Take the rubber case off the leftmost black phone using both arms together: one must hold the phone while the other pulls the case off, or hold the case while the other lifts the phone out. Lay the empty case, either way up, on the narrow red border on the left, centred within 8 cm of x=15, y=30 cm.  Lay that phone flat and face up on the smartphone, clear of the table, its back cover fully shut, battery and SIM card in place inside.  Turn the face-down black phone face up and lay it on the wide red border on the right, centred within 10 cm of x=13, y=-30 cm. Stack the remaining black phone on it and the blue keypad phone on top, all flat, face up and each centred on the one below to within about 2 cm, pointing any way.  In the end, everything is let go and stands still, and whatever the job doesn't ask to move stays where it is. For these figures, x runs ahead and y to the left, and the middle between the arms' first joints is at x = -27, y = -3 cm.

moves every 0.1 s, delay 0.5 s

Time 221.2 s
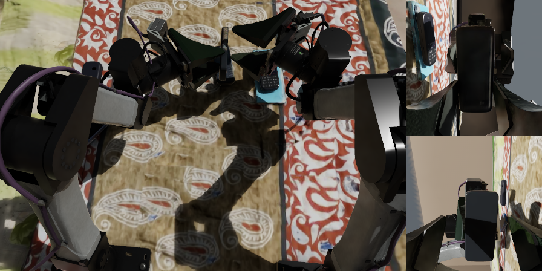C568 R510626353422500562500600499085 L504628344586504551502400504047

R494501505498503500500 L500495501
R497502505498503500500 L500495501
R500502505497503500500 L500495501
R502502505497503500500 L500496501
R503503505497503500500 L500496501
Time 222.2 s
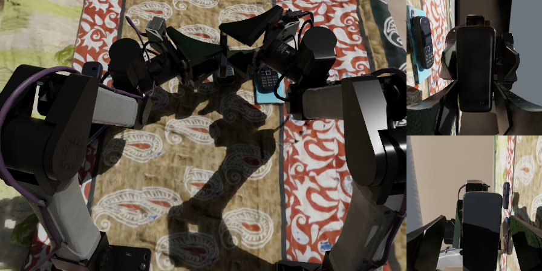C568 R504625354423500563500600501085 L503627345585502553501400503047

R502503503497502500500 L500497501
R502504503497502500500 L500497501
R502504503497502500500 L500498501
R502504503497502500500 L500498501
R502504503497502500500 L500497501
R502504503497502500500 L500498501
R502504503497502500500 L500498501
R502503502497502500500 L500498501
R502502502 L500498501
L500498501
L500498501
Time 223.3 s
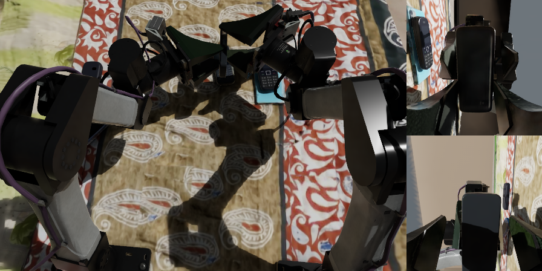C568 R505625354423499564500600501085 L503627345585501553500400502047

L500498501
L501498501
L501498501
L501498501
hold
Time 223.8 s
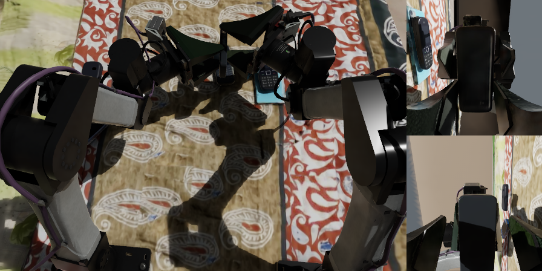C568 R505626355424501565500600499085 L503626345585501553500400502047

hold
R500498500501500500460
R500498500501500500460
R500498500501500500460
R500499500501500500460
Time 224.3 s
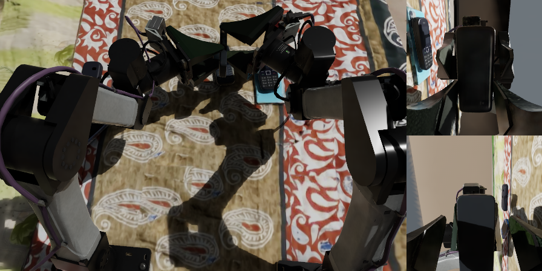C568 R505626355424502565500600498085 L503626345585501553500400502047

R500499500501500500460
R500499500501500500460 L500498501
L500498501501500500530
L500498501501500500530
L500498501501500500526
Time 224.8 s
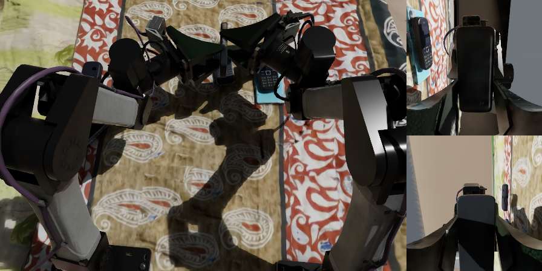C568 R505626355424502565500600498047 L503626345585501553500400502047

hold
hold
hold
hold
R513499499 L490502500
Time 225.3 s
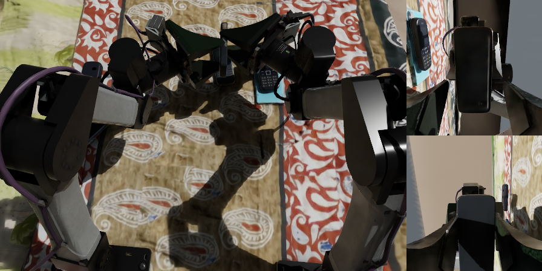C568 R505626355424502565500600498047 L504626345585501553500400501075

R526499499 L481502501
R537501495498502495490 L468502498500501503500
R545503491496503490490 L456503496502502506500
R530503487496501491490 L466503492502503506500
R522500480495500487490 L473505483503506510500
R520503477493501482490 L477510476504508515500
R524508474490503478490 L474513472505509519500
R531511475489505476490 L468515472505508521500
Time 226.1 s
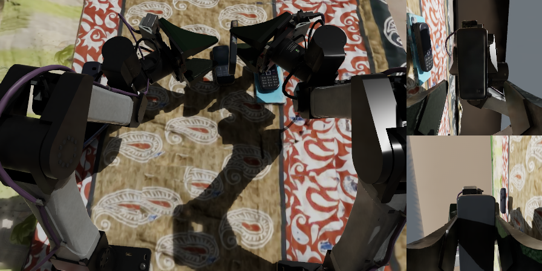C568 R513627357427504568502600496047 L498625347584500555500400500075

R535518476487507475490 L466519471505509521500
R535523475485508475490 L469523469503510521500
R534522474485508474490 L470524468503510521500
R535516475486508474490 L470519469504511521500
R537510476487508474490 L470513470506511520500
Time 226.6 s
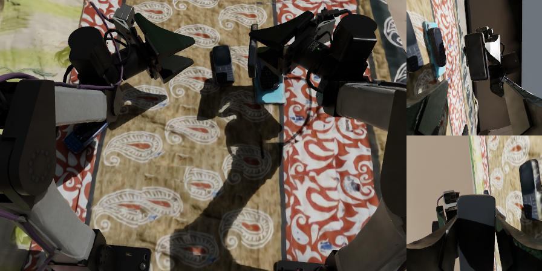C568 R523627353433520571519598490047 L486623345584506554514402489075

R538506478488508474490 L469511470506511520500
R539504478489508474490 L470512467505511519500
R538505477489508474490 L471512466504511518500
R539504476488508474490 L471510465505511518500
R540503476488508474490 L470509466505510518500
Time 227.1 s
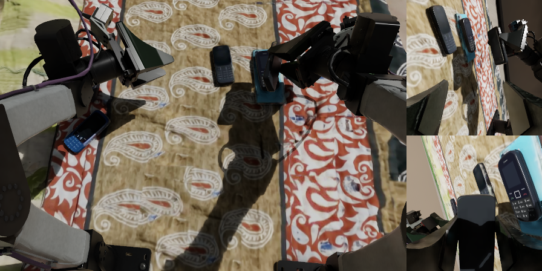C568 R535634347452550572545585471047 L473627340583524551540411477075

R540501477489508474490 L470508467506509519500
R540500476489508473490 L470507467506509519500
R540499476489508473490 L470506468506509519500
R540497476489508473490 L470505469506509518500
R539496476489508473490 L471504469506509518500
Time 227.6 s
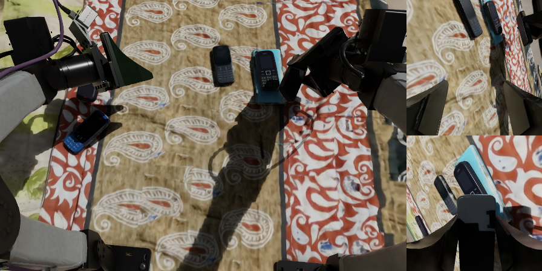C568 R548639342479571567563562454047 L460630334578539548559428463075

R538495476489508473490 L472504469506509518500
R535496477489507474490 L472503469506509518500
R534498478489507475490 L472503470506508518500
R529505482490506479490 L472504470505508518500
R525512486491505482490 L473506469505508517500
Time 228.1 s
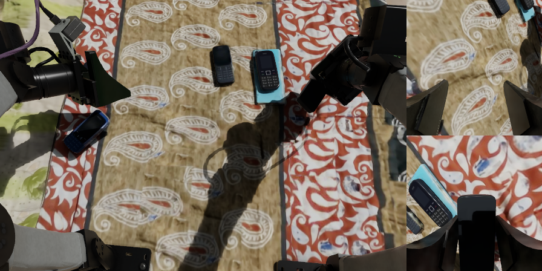C568 R562643336510582557572534440047 L447633328569553549572451451075

R517524491492503488490 L475509467504509516500
R512532495493501491490 L477512467503508515500
R507527496495500494490 L488513469500507510500
R504521495497499496490 L496518475498506505500
R503515495498499496490 L501521480496505502500
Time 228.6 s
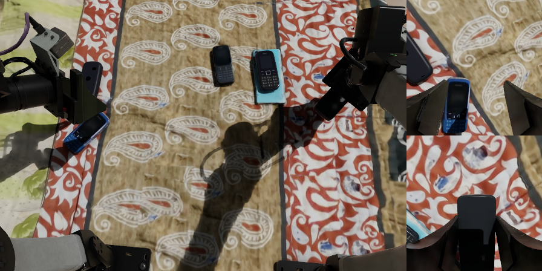C568 R574644331537580547571508430047 L434633323556564553578480441075

R502514495498499497490 L502524483496504500500
R502515494497499497490 L502523485496502499500
R502514492496499497490 L502520488496501498500
R500512491496498498490 L503519489496501497500
R498510491496498499490 L504519490496501496500
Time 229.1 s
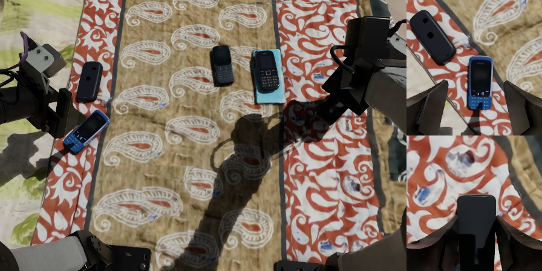C568 R577651331544579543570500428047 L424634319546569556576502435075

R497510491496497500490 L505521490495501495500
R496511491496497501490 L505522490495501495500
R494511492496496501490 L505521490495501495500
R494511491496496501490 L506518488495501495500
R494511491495497501490 L507515487495500495500
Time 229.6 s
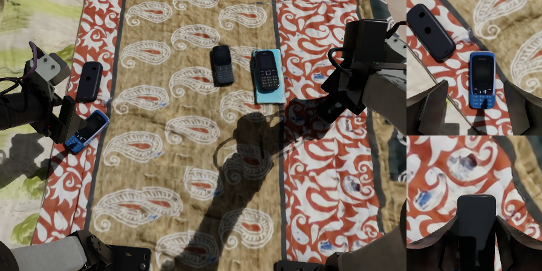C568 R578653333544578544569501428047 L423638318544570555575505434075

R495511491495497501490 L507513486495500495500
R495511491495497501490 L508513486494500495500
R495511491495497501490 L508512486494500495500
R495510491496497501490 L508512486494500495500
R495510491496497501490 L508512486494500494500
